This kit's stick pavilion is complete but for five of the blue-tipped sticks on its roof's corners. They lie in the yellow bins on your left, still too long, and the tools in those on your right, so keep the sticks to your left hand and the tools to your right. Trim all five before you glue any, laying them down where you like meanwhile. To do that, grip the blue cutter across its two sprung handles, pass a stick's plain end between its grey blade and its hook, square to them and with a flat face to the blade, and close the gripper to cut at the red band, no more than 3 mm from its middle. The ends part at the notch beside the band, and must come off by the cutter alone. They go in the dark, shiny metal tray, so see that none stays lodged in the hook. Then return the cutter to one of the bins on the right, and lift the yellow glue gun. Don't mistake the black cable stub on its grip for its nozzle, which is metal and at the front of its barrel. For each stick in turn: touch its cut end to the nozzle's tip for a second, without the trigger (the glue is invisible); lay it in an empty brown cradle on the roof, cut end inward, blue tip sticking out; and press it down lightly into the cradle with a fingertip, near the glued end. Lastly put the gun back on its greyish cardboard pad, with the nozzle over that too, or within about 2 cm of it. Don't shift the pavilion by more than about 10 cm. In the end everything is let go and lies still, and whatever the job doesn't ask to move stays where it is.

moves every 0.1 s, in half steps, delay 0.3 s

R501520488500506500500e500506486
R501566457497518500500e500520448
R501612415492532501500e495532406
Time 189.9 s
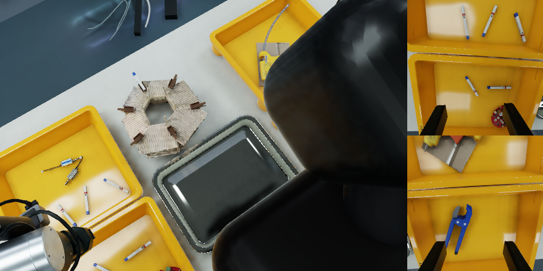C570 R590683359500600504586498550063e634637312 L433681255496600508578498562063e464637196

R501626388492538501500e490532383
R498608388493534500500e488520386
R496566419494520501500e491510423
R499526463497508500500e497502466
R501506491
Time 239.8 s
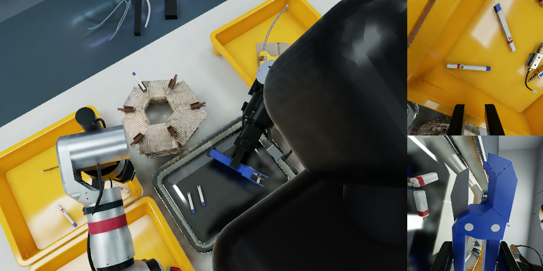C570 R521710307455536418483407469045e585648321 L442704303487599506403486521019e469648238

L483514496503442492500e507500515
L488514496503444492500e507500515
L491514496503446492500e508500513
L492514494500450493500e508500513
L496514495500454493500e506500512
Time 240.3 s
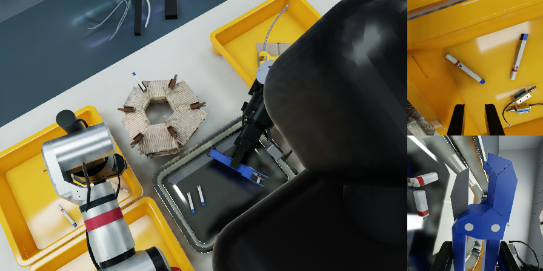C570 R521710307455536418483407469045e585648321 L437707302491600503407493464019e471648242

L498514496502456494500e507500510
L498514496499460494500e506500509
L501512496499464494500e505500511
L501510496501468496500e505500506
L502512497501472496500e505500506
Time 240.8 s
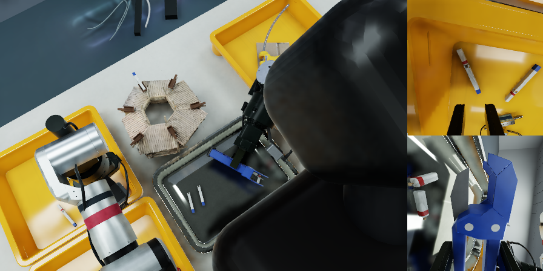C570 R521710307455536418483407469045e585648321 L435711300495600501431498428019e472648245

L502510497499478494500e503500507
L502506497499484494500e503500507
L501504498500488497500e502500504
L503504500500492500500e503500502
Le502500501
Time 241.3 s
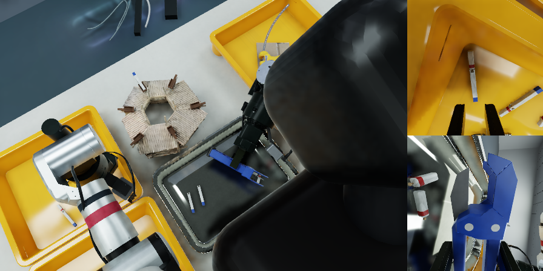C570 R521710307455536418483407469045e585648321 L435714299499600500451500413019e473648246

hold
hold
hold
hold
L503510500
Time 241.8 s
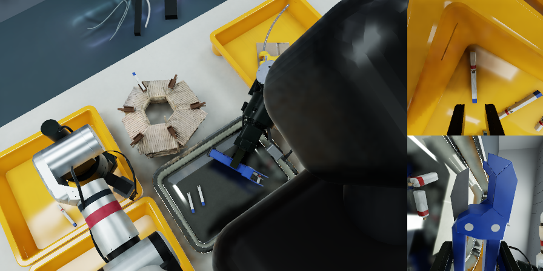C570 R521710307455536418483407469045e585648321 L436714299499600500456500410019e474648247

L502520501
L502524497
L501520498
L503516500e486494495
L502512501e485494494
L496512495
L500508497
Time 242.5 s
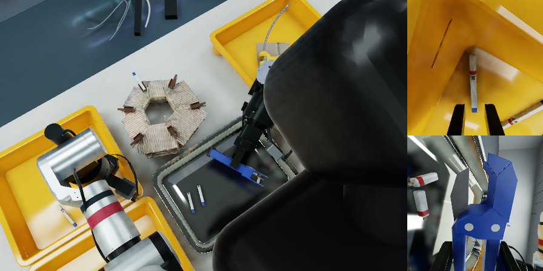C570 R521710307455536418483407469045e585648321 L436718299500600501456500410019e474648247

L500504500
L500502500498500499481
L500500500498500499481
L500500500500500500493
L498500499500500500495
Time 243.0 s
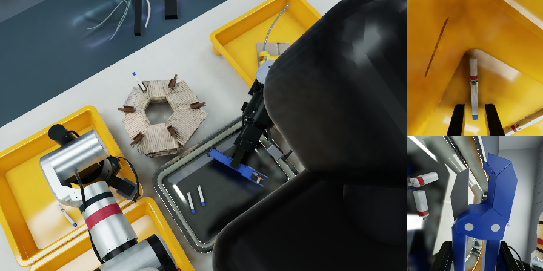C570 R521710307455536418483407469045e585648321 L436720299500600500456500410014e472648246

L498500499500500500495
L498500499500500500495
L500488500
L500476500
L499470502e485496487
L498472499e483496486
L498482496
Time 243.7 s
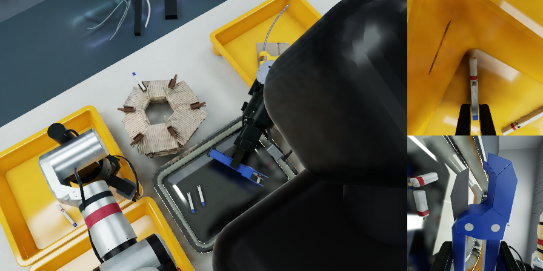C570 R521710307455536418483407469045e585648321 L436719299500600500455500410006e472648246

L501494498
hold
hold
hold
L500498500e500500500
